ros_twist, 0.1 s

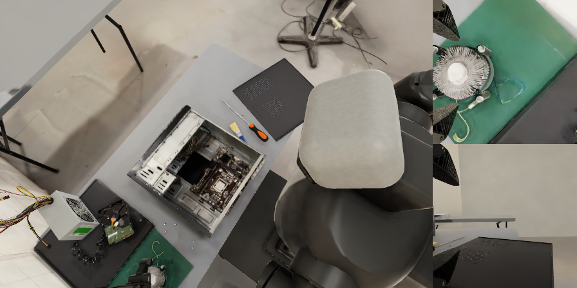R 101 -452 140, 99 -7 -10, -10 1 -100, 92. L 276 460 49, 0 1 -100, 65 -76 0, 92. Camera 179 203 985, 20 -29 -93, -82 -57 0

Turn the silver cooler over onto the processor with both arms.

right_twist: {linear: {x: 0.000, y: 0.000, z: 0.000}, angular: {x: 0.00, y: 0.00, z: 0.00}}
right_gripper: {position: 0.092}
left_twist: {linear: {x: -0.004, y: -0.007, z: -0.029}, angular: {x: -0.01, y: 0.02, z: 0.00}}
left_gripper: {position: 0.092}
